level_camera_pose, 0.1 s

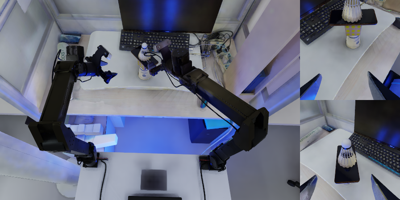R 38 636 541, -53 39 75, 81 -1 58, 86. L -177 692 517, 59 63 50, 65 -1 -76, 77. Camera 930, 1 89 46, 100 -1 0
R510659385447539575581499558086 L456673379559563550565499424077

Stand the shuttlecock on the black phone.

R513660380447540575582499558087 L456673379559563550565499424078
